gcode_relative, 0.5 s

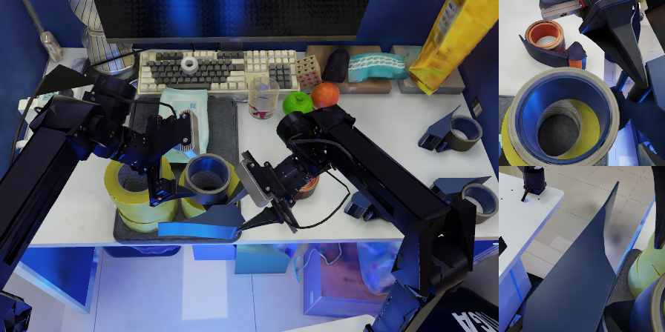R 263 -77 205, -28 84 -46, 94 35 6, 41. L 352 -5 235, -7 -72 -69, -100 9 1, 88. Camera -14 -3 858, 49 -15 -86, -20 -98 6

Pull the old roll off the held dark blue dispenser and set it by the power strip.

T1 G91 G1 X-1.5 Y-0.6 Z0.1 A-0.2 B0.6 C0.0 S0.0
T2 G91 G1 X-1.6 Y-21.9 Z-40.6 A-0.2 B-0.1 C-0.3 S87.8
